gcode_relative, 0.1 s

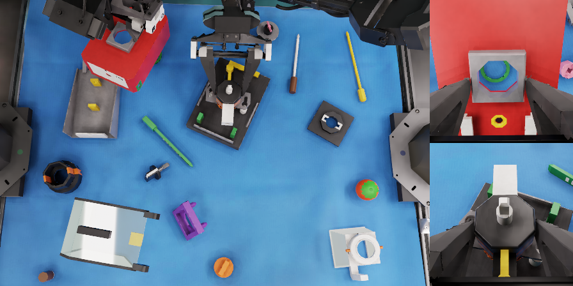R 115 -31 90, -86 2 -50, 3 100 -1, 48. L 195 164 169, -17 7 -98, 41 91 -1, 46. Camera -153 3 790, 22 -1 -97, 1 -100 1

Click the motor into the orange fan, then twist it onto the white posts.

T1 G91 G1 X0.0 Y0.0 Z0.0 A0.0 B0.0 C0.0 S4.8
T2 G91 G1 X0.0 Y0.0 Z0.0 A0.0 B0.0 C0.0 S0.8
